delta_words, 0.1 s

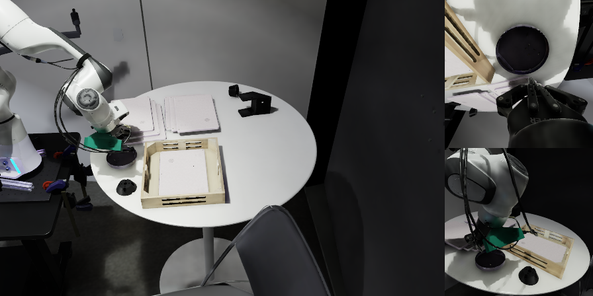R -405 956 1175, 3 88 48, -99 -3 12, 2. Camera 1006, 0 65 76, 100 0 0

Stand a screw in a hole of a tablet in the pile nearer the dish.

R left 7 up 21 away 21 tipaway 13 cw 3 tipright 1 close 1
